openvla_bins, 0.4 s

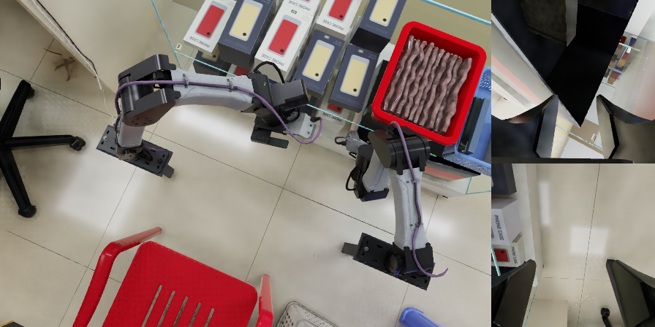R 70 -106 977, 31 27 91, -33 93 -17, 86. L 496 -55 1145, 59 -62 52, 13 -56 -82, 43. Camera 975, 0 -17 -99

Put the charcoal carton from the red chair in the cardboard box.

128 128 128 128 128 128 255 106 140 98 117 120 129 122
